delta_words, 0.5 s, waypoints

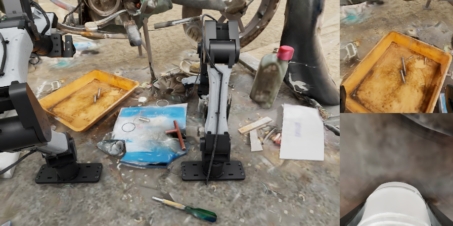R 151 620 831, 2 100 -2, 16 1 99, 55. L -374 332 721, 1 57 82, 100 -1 0, 98. Camera 636, -1 65 76, 100 1 0

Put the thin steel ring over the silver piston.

R left 2 up 3 away 1 tipaway 1 ccw 1 tipleft 1 close 5 L right 0
